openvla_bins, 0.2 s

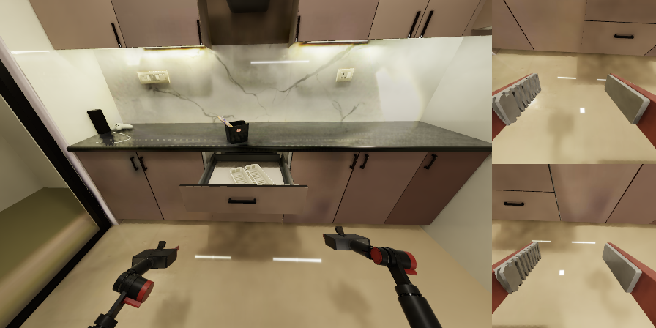R 427 354 787, 3 22 97, 100 -1 -3, 70. L -375 414 780, 2 18 98, 100 -3 -1, 70. Base. Camera 436, -2 -86 -51

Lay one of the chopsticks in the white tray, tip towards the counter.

128 118 122 128 128 128 255 128 118 122 128 128 128 255 128 128 128
